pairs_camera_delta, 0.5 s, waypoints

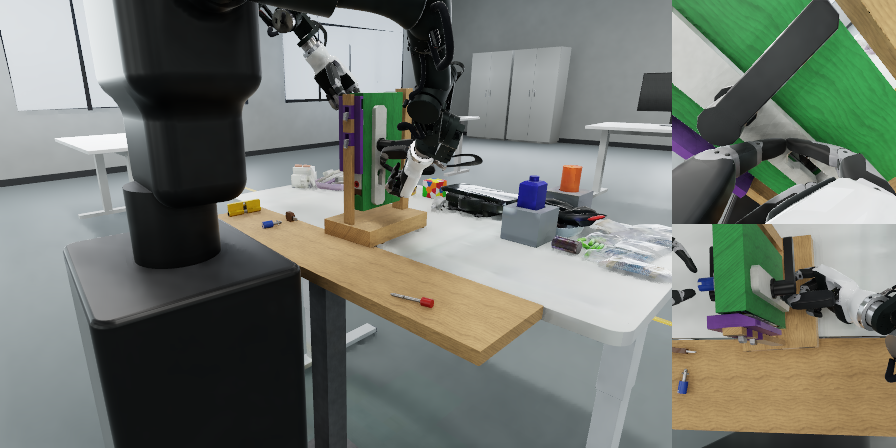R 105 -141 1007, -70 -20 68, 52 52 68, 0, tips -3 127 199, -4 148 204, -13 120 143, -34 125 145, -52 130 146. L 39 -288 1031, 33 82 -46, 65 15 74, 32, tips 11 109 206, 12 161 211, 20 120 144, 41 126 145, 59 131 145. Camera 348, -1 -95 -30

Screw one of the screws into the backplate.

R: thumb thumb_x=+0 thumb_y=+0 thumb_z=+0 index index_x=+0 index_y=-1 index_z=+0 | L: position x=-12 y=+10 z=+10 rotation rx=-29.0 ry=-12.8 rz=-12.3 grip=-1 thumb thumb_x=+0 thumb_y=+0 thumb_z=+0 index index_x=+0 index_y=+0 index_z=+0 middle middle_x=+0 middle_y=+0 middle_z=+0
